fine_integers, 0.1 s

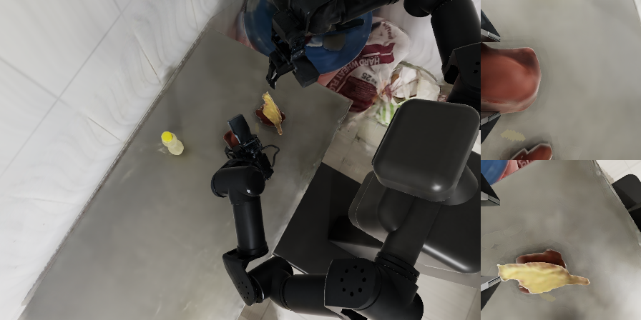R 389 -212 152, -15 9 -98, 53 85 0, 74. L 417 16 51, 46 -27 -85, -52 -85 -1, 73. Camera 282 245 1055, 10 -18 -98, -86 -50 0
38859,-21244,15202,-8196,-28575,-677,7405,41749,1644,5077,27778,-7830,8042,7337

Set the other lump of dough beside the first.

39055,-22462,15689,-8275,-28580,-685,7538,41772,-85,4783,27536,-8283,8108,4540
